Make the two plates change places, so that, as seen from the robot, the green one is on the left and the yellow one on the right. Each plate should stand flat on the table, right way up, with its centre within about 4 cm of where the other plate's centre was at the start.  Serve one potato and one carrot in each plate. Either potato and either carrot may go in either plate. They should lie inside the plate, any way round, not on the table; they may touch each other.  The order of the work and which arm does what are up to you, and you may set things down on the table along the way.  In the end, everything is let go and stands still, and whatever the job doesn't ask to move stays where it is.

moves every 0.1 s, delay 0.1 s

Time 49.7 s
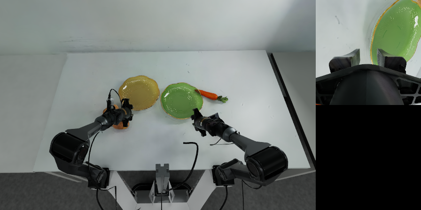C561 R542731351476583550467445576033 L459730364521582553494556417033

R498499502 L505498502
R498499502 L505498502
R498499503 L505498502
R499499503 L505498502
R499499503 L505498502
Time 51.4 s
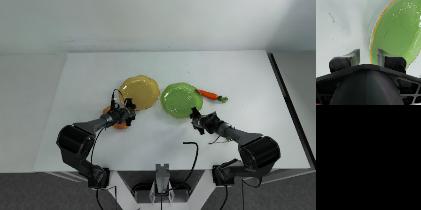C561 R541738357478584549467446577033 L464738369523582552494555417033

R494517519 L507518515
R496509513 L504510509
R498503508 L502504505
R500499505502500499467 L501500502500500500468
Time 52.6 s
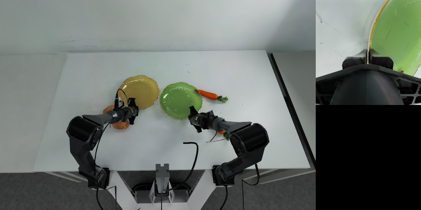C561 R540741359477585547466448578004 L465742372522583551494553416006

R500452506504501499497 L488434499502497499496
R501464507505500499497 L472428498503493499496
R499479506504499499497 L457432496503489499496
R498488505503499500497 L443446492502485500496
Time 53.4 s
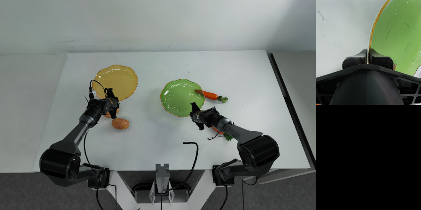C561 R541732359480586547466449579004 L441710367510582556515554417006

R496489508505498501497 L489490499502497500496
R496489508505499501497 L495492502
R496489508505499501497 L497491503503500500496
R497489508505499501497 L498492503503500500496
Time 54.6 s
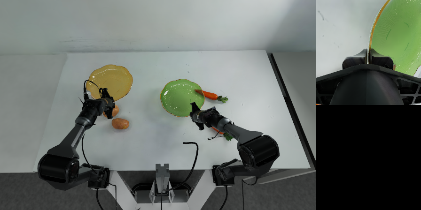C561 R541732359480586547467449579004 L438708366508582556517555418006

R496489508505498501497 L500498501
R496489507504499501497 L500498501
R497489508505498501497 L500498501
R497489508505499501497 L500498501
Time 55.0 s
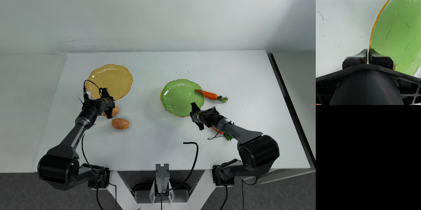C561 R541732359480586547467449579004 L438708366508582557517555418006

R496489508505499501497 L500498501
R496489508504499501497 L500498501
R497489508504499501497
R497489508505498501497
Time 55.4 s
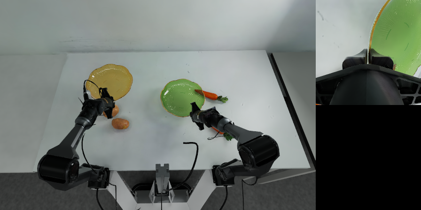C561 R541732359480586547467449579004 L438708366508582557517555418006

R496490507504498501497
R496490507504498501497
R496490507504498501497
R497489507505499501497
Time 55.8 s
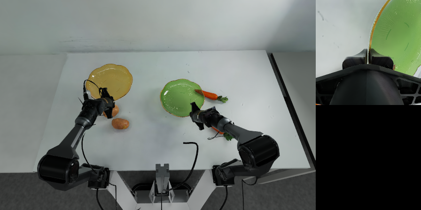C561 R541732359479586547466449579004 L438708366508582557517555418006

R497490507505499501497
R497490507504499501497
R497490507504499500497
R497490507505498500497
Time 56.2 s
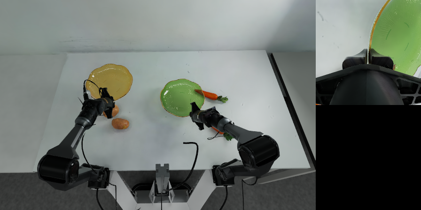C561 R541732359480586547467449579004 L438708366508582557517555418006

R497490507504499501497
R497490507504498501497
R497490507504498501497
R496490507504498501497
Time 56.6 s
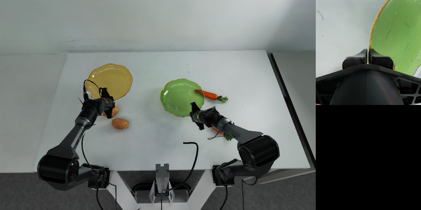C561 R541732359480586547466449579004 L438708366508582557517555418006

R496490507504499501497
R497490507505499501497
R497490507505499501497
R497490508504499500497
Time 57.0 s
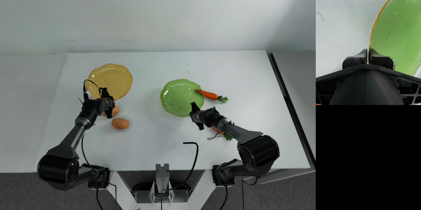C561 R541732359480586547467449579004 L438708366508582557517555418006

R497490507504498500497
R497490507505499501497
R497490507505498501497
R497490507504498501497
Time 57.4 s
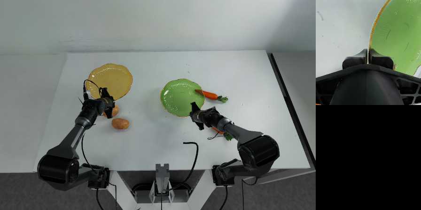C561 R541732359480586547467449579004 L438708366508582557517555418006

R485490511504495500497
R473491515504493501497
R452492524503489501497
R437494529503485500497
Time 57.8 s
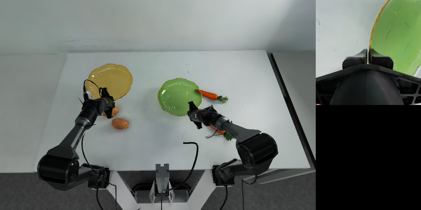C561 R534731362477586546463448577004 L438708366508582557517555418006

R426495532502484500497
R422495532502485500497
R421496531502486500497
R421496531502487500497
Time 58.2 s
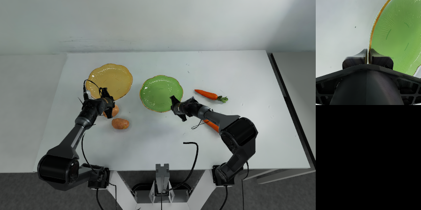C561 R510733372470586541450449570004 L438708366508582557517555418006

R426503529501489500497
R430510527501490500497
R452517519501493500497
R472522511502495500497
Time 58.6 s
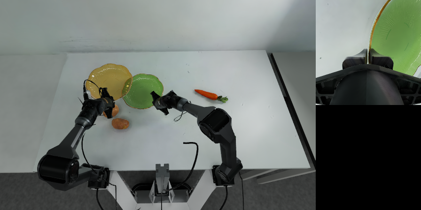C561 R487739379467587536442451565004 L438708366508582557517555418006

R487518506502497501497
R493513507503499502497
R496510504
R499507501
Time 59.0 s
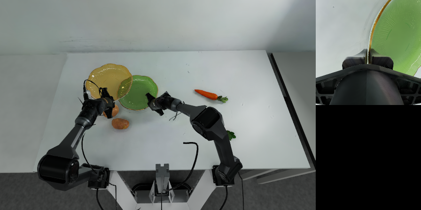C561 R484743381465586538443448564004 L438708366508582557517555418006

R501506500500499498529
R501506499500498498529
R501505499500498498519
R501502500
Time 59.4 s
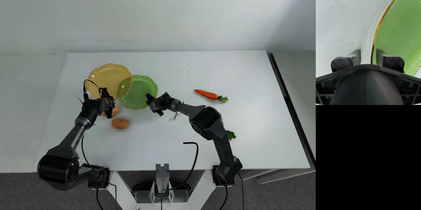C561 R484744381465586537442449564031 L438708366508582557517555418006

hold
hold
hold
R505491495
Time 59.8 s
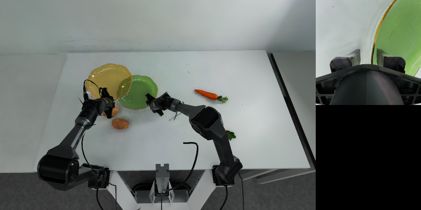C561 R484744381465586537442449563031 L438708366508582557517555418006

R509481490
R516465484
R521452481501498499500
R530442488503491494533
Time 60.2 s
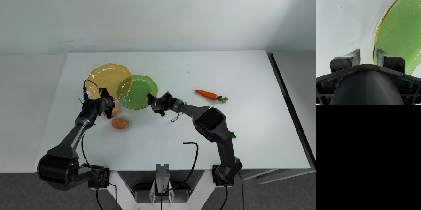C561 R488736376466586537440449562031 L438708366508582557517555418006

R537439495505485490532
R553449506507474483518
R563457514509466479500
R571472519510459476500
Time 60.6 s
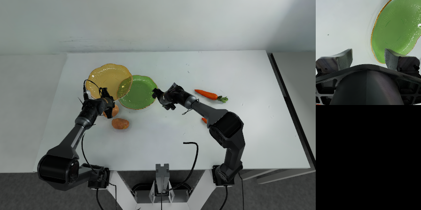C561 R503719377470589534420457542062 L438708366508582557517555418006

R574482519510456476500
R575490519510454477500
R575493520510453478500
R575494521509452480500
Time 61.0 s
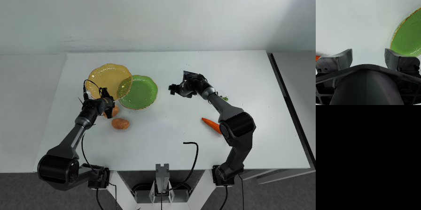C561 R528716384477593529403478492062 L438708366508582557517555418006

R575494521509452482500
R574503520507452484500
R573512519505452485500
R566525517502456487500
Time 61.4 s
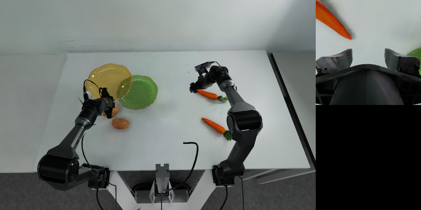C561 R554717392478594525419497441062 L438708366508582557517555418006

R560534516500459490500
R543533511499469494500
R530528507498478497500
R514515504499488499500
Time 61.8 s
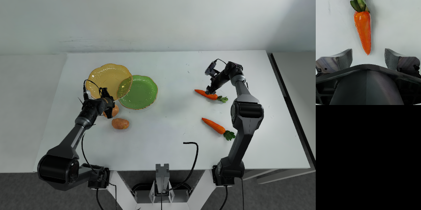C561 R571728397479596516448502415062 L438708366508582557517555418006

R504504502500494500500
R500498501
R499497501
R499497501
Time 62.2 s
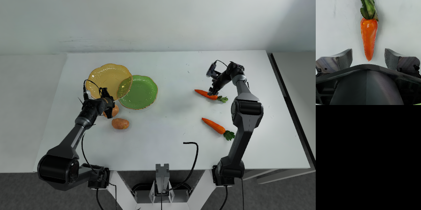C561 R573730397479597515452503412062 L438708366508582557517555418006

R499497501
R500497500
R500497500
R499497500
R499497500
R500497500
R499498500
R499497500
R499510500500501502500
R498523500
R496534501
R494540504
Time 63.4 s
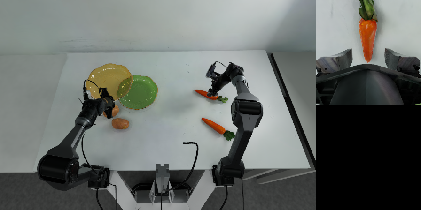C561 R572736397477596514452502412062 L438708366508582557517555418006

R493535506500500501500
R493528506
R494515504
R495506502
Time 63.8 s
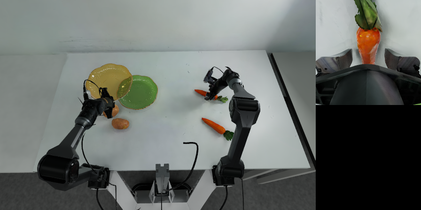C561 R571746398477596514452501413062 L438708366508582557517555418006

R497501501500500500460 L512503499500504500496
R497500500500500500460 L524505498500508500496
R498500500500500501460 L547510496500515500496
R498500500500500501469 L564516494499521500496
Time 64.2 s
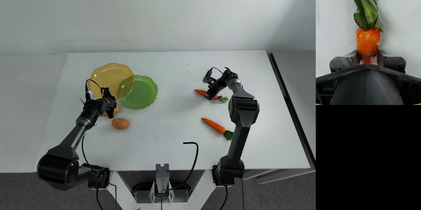C561 R571746398477596514452501412030 L445708366512581558511557418006

R498500500500500500471 L575521492498523500496
R498500500500500500471 L579522492498523500496
R499491500500500501472 L581520492498522500496
R499481499 L582519492499521500496
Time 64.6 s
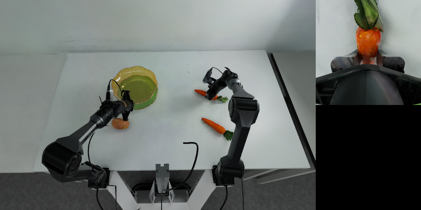C561 R571746398477596514452501412029 L470714365527582551487556418006

R503462500501504500490 L581519492499519499496
R507444501502507499490 L580519492499518499496
R517436504505513497490 L579521492498517500496
R526437506506518496490 L579524491498516500496
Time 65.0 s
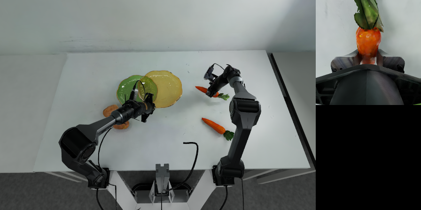C561 R571736399478596516449502414029 L493719363536582545471556422006

R527452506505518496490 L566539491498512500496
R524464505504516496490 L552552491498509500496
R515479502502510498490 L530552494498505500496
R508488500501505499490 L514546496
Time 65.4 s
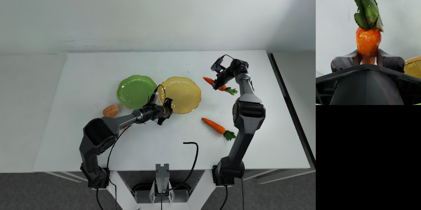C561 R578721401486596524435509425029 L515734362542583538459554427006

R504492499 L505533497
R503493500 L502526496
R503493500 L499519495
R503493500 L498513494
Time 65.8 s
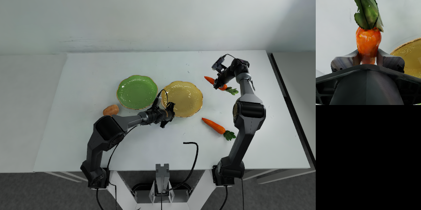C561 R579721401486596524434509425029 L517741363543582538459556428006

R503493500 L498509493498500501528
R503493500 L498508494498500501528
R503493500 L497509493498500501518
R503493500 L496510492497499502500
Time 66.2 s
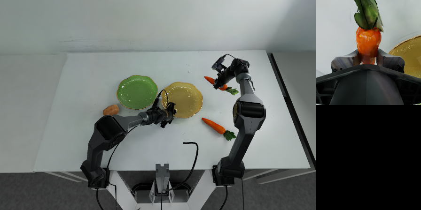C561 R579721401486596524434509425029 L517741363545580539460558429031

R503493500 L495511491496499503500
R503494500 L494512490496499503500
R502495500 L494512490496499503500
R501498500 L489502485496499503500
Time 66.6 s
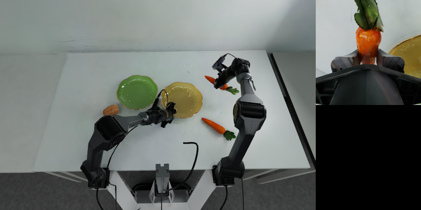C561 R579720401486596525434510426029 L518741364545580540460558429031

L483491480496499503500
L470479474497502505500
L459474471498506508500
L443484478503518517540
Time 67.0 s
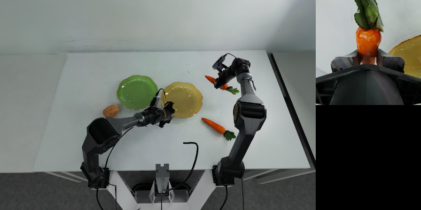C561 R579719401487596525434510426029 L513730359546579541458560432031

L430496487508528525540
L422507495511537530540
L420513497511541531521
L420514497510544531508
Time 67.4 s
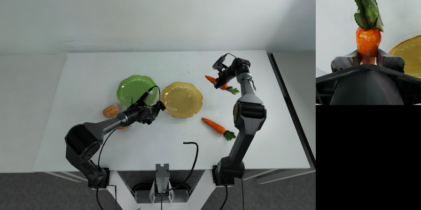C561 R579719401487596525434510426029 L491724360539583539423553464086

L420514496509545530500
L419513496508547529500
L419512496507548528500
L419512496505548526500
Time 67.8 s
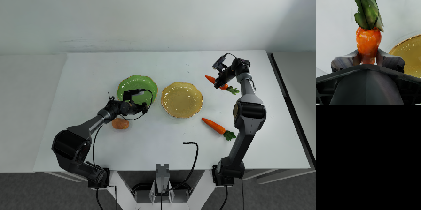C561 R579719401487596525434510426029 L464724365529589536404524516087

L419511495504549524500
L421511494502548521500
L425508496502548518500
L443507497501539512500
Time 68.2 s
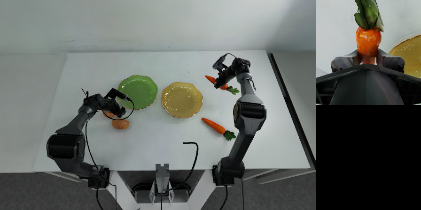C561 R579719401487596525434510426028 L435724367521593532424495565087

L459508495499530508500
L481509492496517502500
L496509490494508498500
L505510489493502496500
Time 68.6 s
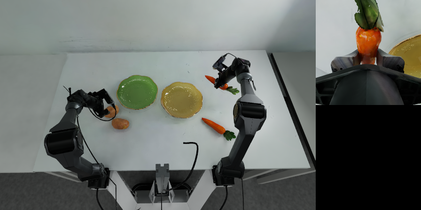C561 R579719401487596525434510426028 L423724369519593531444484582087

L507510489493500496500
L508509490494500496500
L507509490494500496500
L507509490494499496500
L507509490494499496500
L507509490494499496500
L507509489494500496500
L507509489493500496500
L508509489493499496500
L508509489494499496500
L507509489494499496500
R488501498500499499490 L510518490493500496500
R476502497501498499490 L513527490493502496500
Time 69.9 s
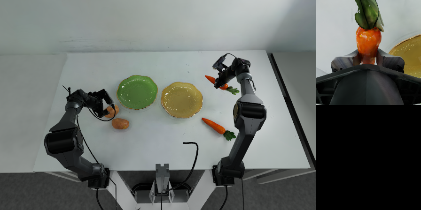C561 R579719401487596525433510426028 L423724369519593530445485582087

R453505494501496498490 L518540491493503496500
R433509493502494497490 L522551492494504496500
R421510492502492497490 L521549493494503496500
R418511491503492497490 L517542493494503496500
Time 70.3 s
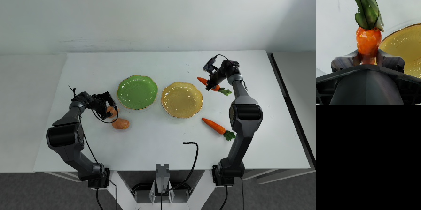C561 R561720398489596525438513422028 L427735370521594528448486585087

R419512491504493497490 L514534493494502496500
R420514491504493498490 L513530492494501497500
R435530493504495498490 L512523489493500497500
R449547495503496499490 L510517487493499497500
